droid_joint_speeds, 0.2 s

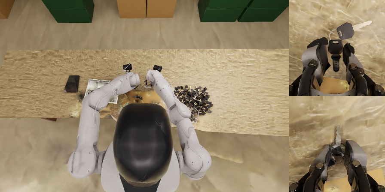R joints -22 -91 35 -36 -38 51 62, 590 -105 12, 27 -11 -96, -36 -93 0, 23. L joints -8 -88 41 -54 -66 42 -14, 602 97 50, 46 10 -88, 21 -98 0, 24. Camera 68 -20 1160, 33 1 -94, 0 -100 -1

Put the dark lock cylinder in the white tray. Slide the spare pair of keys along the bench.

[-0.06, -0.04, 0.23, 0.00, -0.33, -0.06, 0.09, 0.85, -0.03, 0.01, 0.00, -0.02, 0.01, 0.01, -0.01, 1.00]
